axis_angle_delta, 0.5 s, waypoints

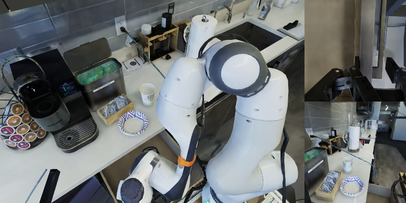R 169 252 143, 9 -19 -98, -100 -5 -8, 45. Camera 5 335 1021, 54 -34 -77, -53 -85 0

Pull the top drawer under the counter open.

position: -0.3 -0.1 0.0; rotation: -0.20 -0.94 0.28 2.1; gripper: 4.4
